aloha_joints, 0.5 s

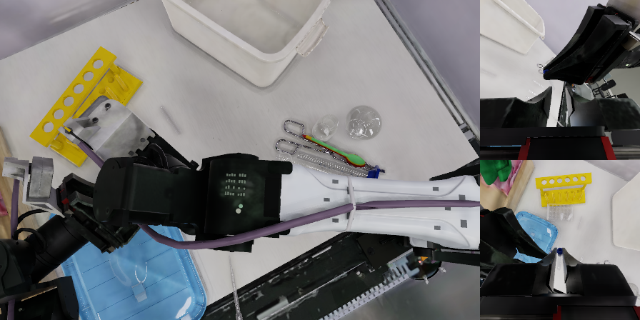R joints 58 109 109 -47 25 24, 306 78 240, 69 30 -66, 41 -91 1, 12. L joints -7 77 35 40 70 -43, 268 102 234, 22 -98 -1, -69 -16 71, 33. Camera 156 9 757, 18 -10 -98, -47 -88 1
[-0.122, 1.344, 0.616, 0.692, 1.229, -0.748, 0.41, 1.014, 1.908, 1.899, -0.820, 0.438, 0.412, 0.14]

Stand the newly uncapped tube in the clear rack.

[-0.196, 1.415, 0.647, 0.720, 1.130, -0.776, 0.42, 1.015, 1.872, 1.897, -0.762, 0.447, 0.383, 0.00]
